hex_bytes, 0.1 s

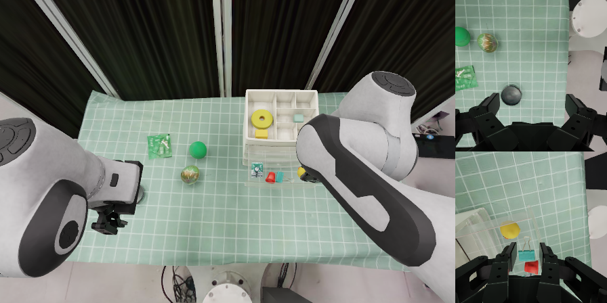R 206 644 210, -15 98 -12, -25 -16 -95, 31. L -238 565 110, 2 100 -1, -4 -1 -100, 85. Camera 869, -1 92 38, 100 1 0

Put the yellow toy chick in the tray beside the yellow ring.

8117E07FE828837787940800800800800800800003
